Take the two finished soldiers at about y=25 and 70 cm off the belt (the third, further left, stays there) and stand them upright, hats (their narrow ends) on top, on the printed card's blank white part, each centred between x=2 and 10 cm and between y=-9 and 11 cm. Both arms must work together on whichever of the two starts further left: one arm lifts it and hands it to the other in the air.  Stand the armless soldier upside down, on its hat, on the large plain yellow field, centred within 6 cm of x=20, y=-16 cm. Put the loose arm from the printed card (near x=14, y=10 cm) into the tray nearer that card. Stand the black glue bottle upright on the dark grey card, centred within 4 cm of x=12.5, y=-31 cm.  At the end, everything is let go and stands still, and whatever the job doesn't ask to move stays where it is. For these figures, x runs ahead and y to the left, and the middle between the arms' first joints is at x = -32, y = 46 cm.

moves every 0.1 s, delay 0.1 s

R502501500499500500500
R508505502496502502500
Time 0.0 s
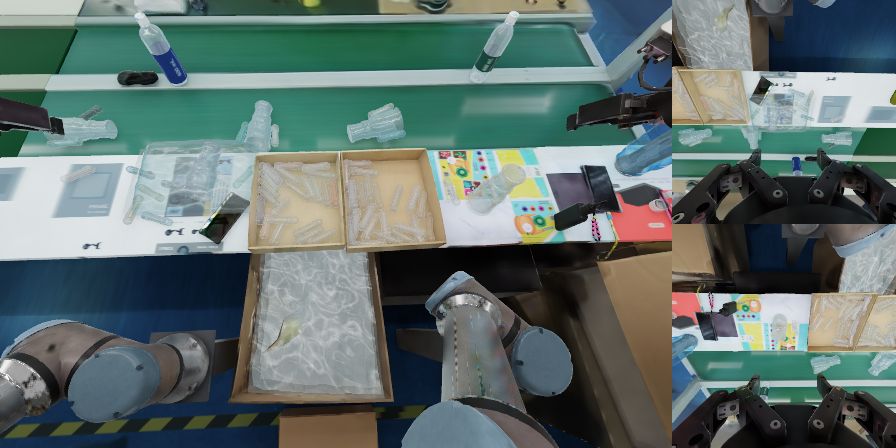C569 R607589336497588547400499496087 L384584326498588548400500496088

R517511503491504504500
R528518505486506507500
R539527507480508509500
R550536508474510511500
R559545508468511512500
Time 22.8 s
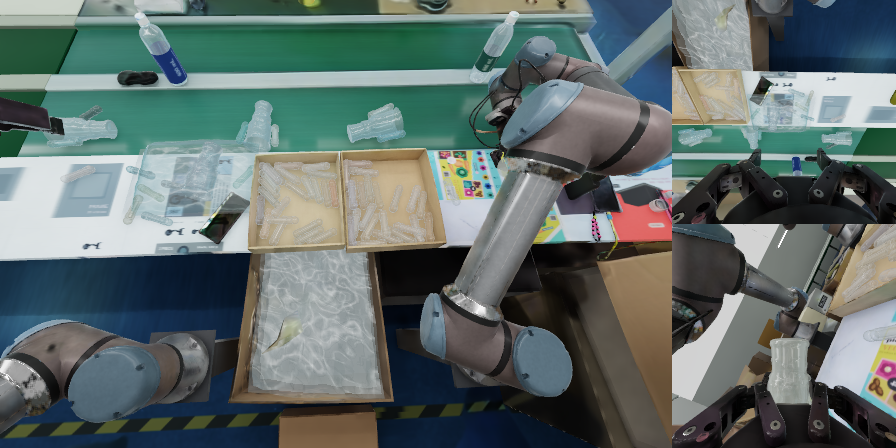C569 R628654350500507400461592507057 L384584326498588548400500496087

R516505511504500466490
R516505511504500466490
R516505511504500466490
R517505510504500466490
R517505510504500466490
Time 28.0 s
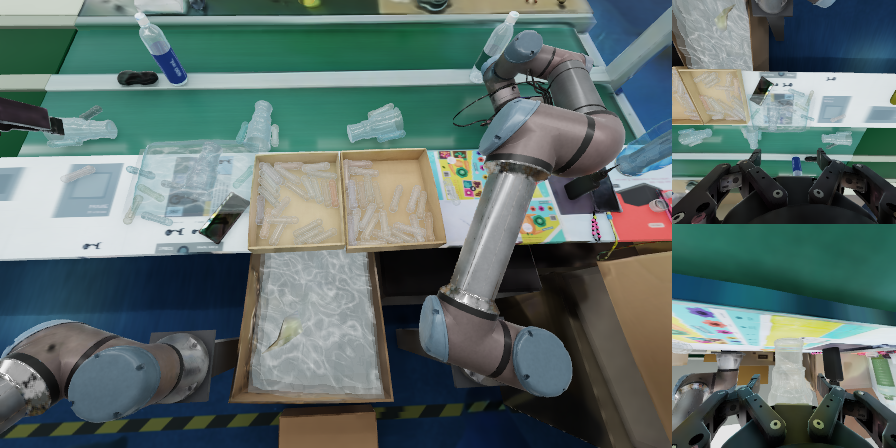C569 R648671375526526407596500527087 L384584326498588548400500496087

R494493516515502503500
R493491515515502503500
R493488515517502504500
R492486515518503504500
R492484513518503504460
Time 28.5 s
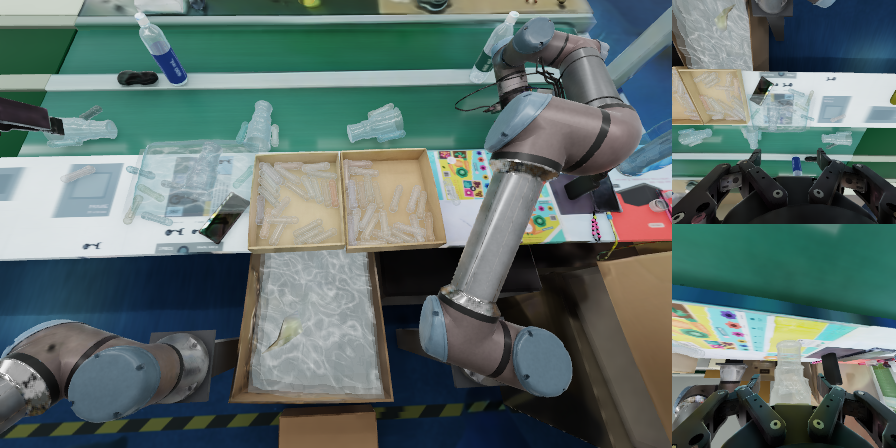C569 R646669380522542412597499524087 L384584326498588548400500496087

R492483512519503504460
R492482510519503504460
R492481510519503504490
R494485507515502503463
R496489505510501502478
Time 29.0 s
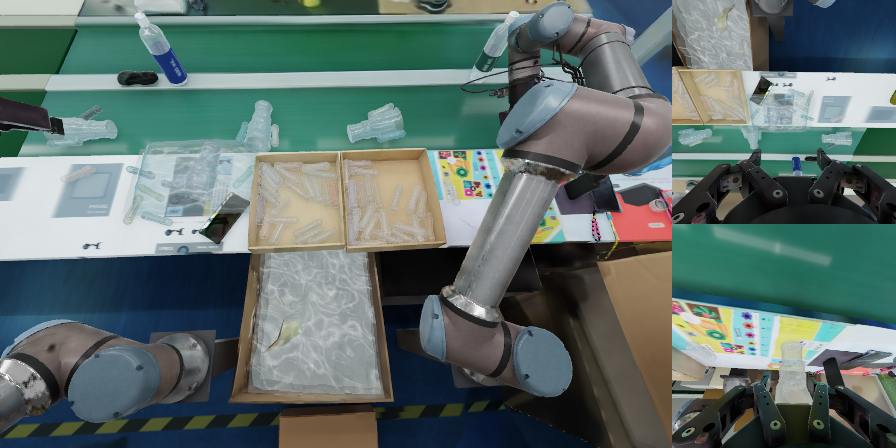C569 R644664383517559421598500521053 L384584326498588548400500496087

R498493503506501501490
R499495501503500501490
R500497500
R500498500
hold
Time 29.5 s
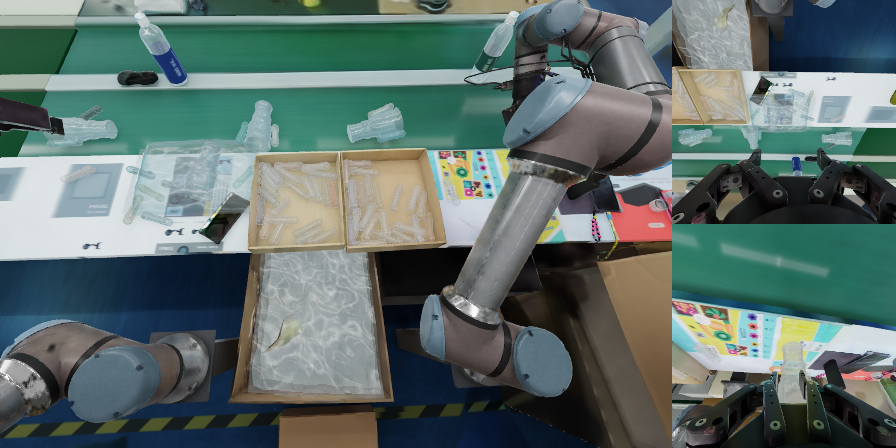C569 R643662384516564425598500521037 L384584326498588548400500496087

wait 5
R499500500
R495501499502501500500
R490503498505501500500
R483504497509502501500
R475506495513502501500
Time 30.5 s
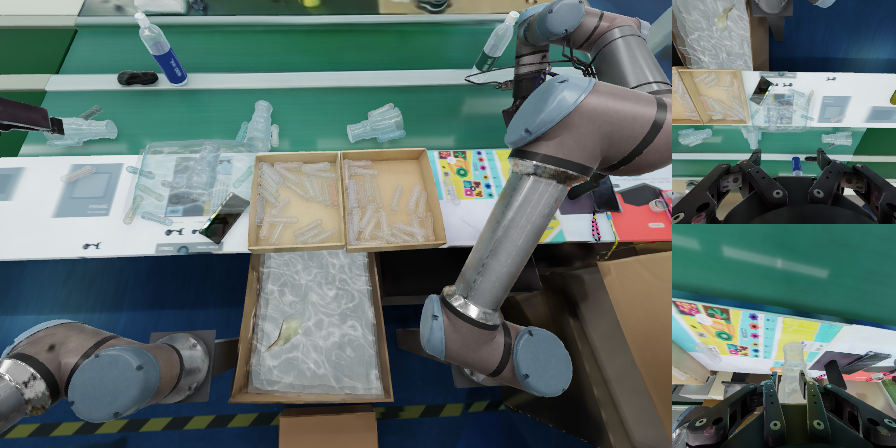C569 R642662384515565426598500520037 L384584326498588548400500496087

R468508493516502502500
R461509490519502502500
R455511486522501503500
R450512482524501503500
R446513477526500504500
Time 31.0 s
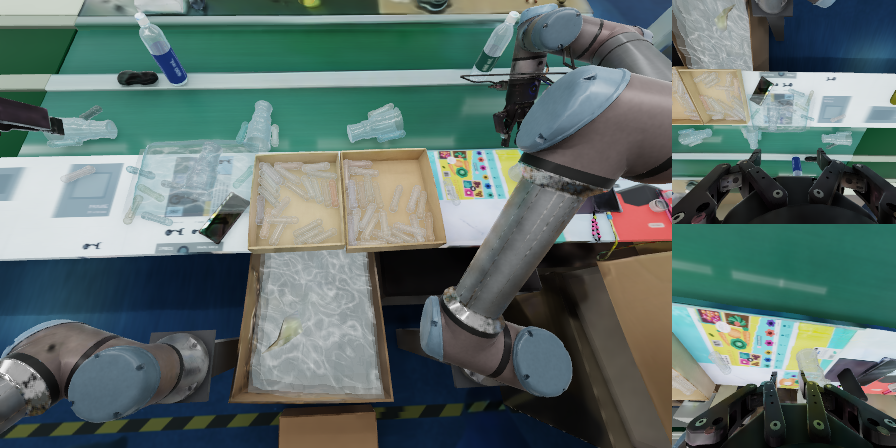C569 R632664381512577438598499518037 L384584326498588548400500496087

R442514473528500504500
R440514468529499505500
R438514465529498505500
R438514461529497505500
R439513459528497505500
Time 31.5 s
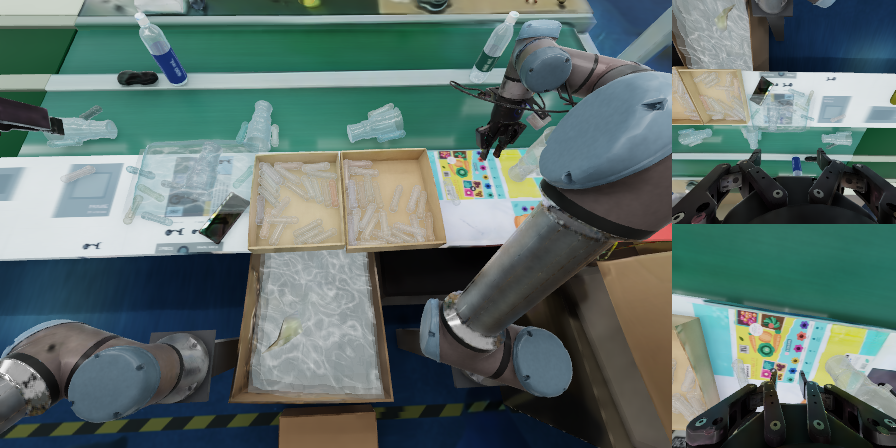C569 R616669372507592462598500518037 L384584326498588548400500496087

R442513458526496505500
R446512459524496505500
R451510461522496504500
R457509465519496504500
R465507471515497503500
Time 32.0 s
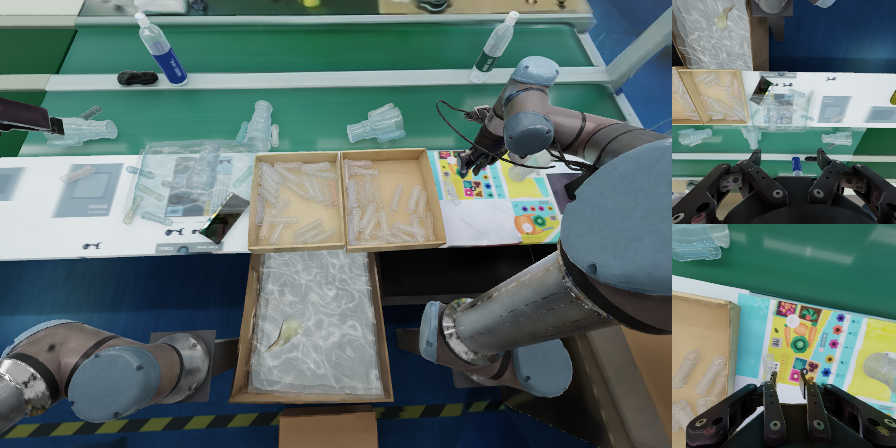C569 R599672360502599488598500521037 L384584326498588548400500496087

R474505478511497502500
R484503486507498501500
R490502492504499501500
R495501496
R497501498
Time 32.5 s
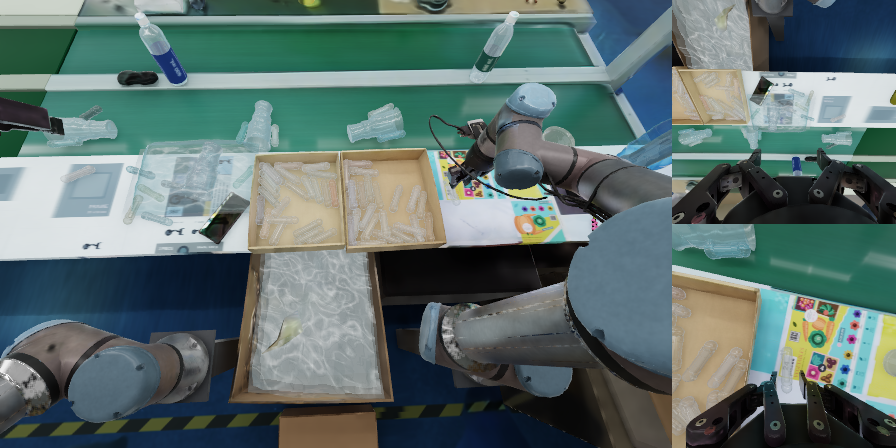C569 R592673353500600499597500524037 L384584326498588548400500496087

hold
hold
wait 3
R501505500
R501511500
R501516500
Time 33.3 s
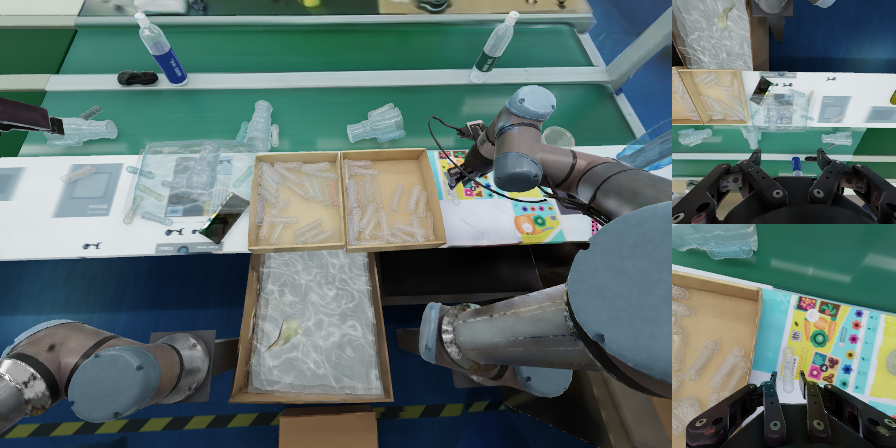C569 R592674353500600500597500524037 L384584326498588548400500496087

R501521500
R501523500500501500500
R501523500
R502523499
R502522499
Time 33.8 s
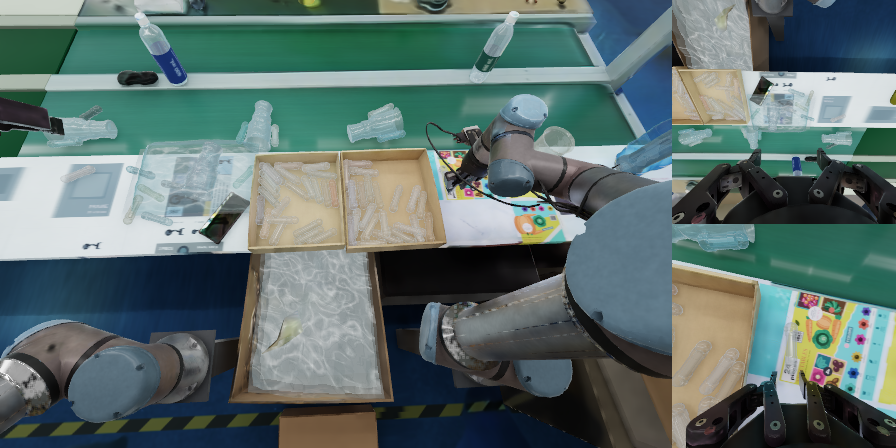C569 R592679353500600500597500524037 L384584326498588548400500496087

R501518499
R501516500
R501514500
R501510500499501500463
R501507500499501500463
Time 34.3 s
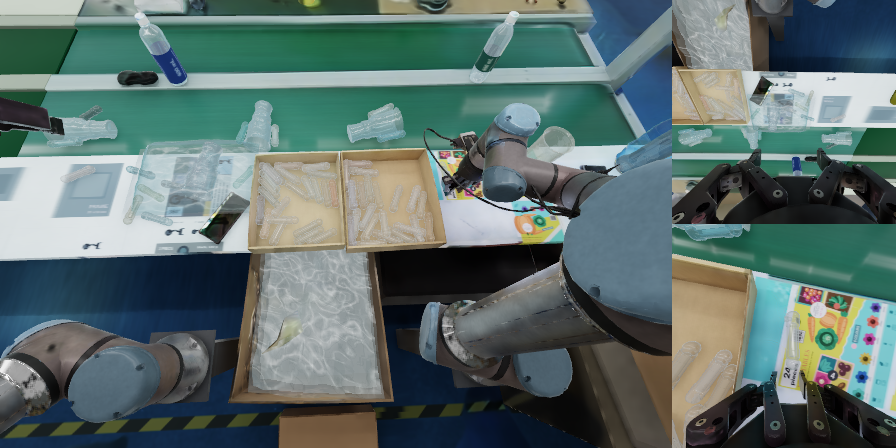C569 R592684353500600500597500523037 L384584326498588548400500496087

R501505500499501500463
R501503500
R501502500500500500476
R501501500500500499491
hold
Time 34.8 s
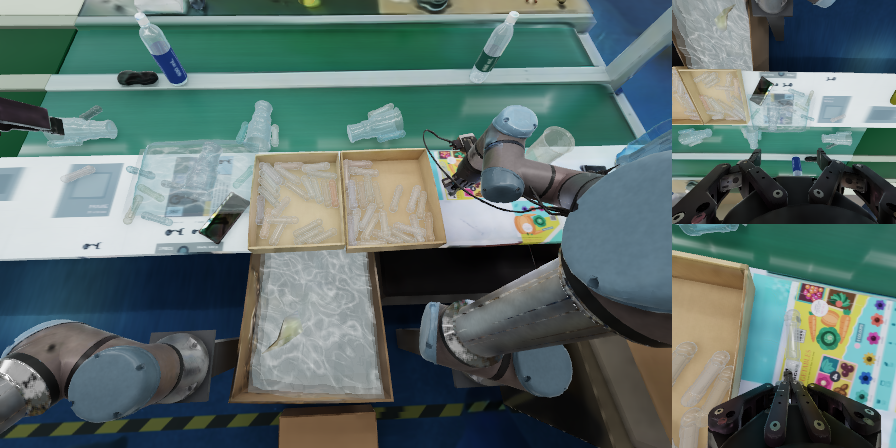C569 R592686353500600500597501523000 L384584326498588548400500496087

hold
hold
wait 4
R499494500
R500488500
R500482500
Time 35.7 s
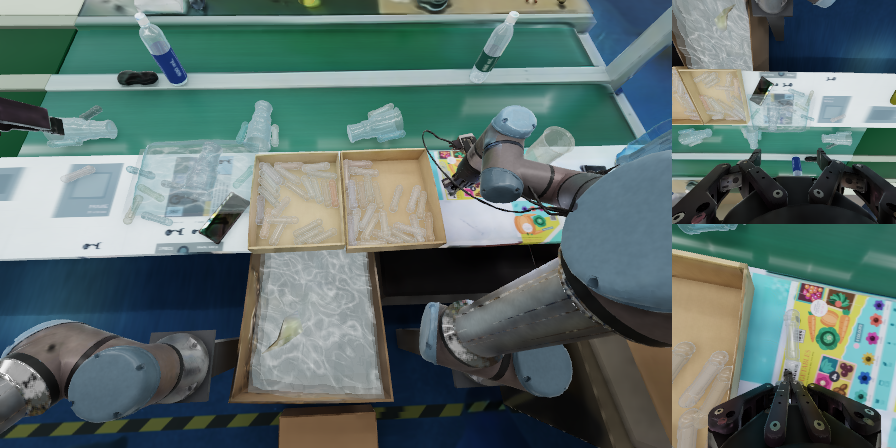C569 R592686353500600500597500523000 L384584326498588548400500496087

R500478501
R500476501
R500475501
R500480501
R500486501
